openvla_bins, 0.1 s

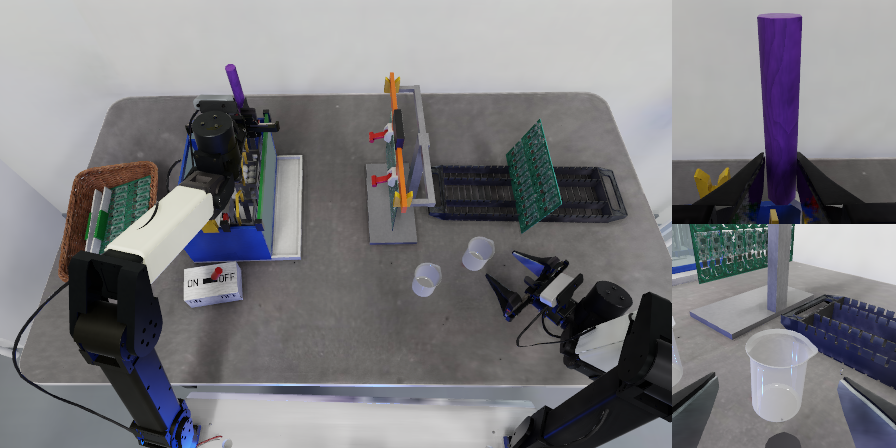R 338 85 848, -62 -58 53, 77 -57 28, 74. L -188 -235 826, 2 -77 64, 100 0 -3, 18. Camera 870, -2 -48 -88

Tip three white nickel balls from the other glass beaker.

128 128 128 128 128 128 207 133 128 127 128 128 128 1
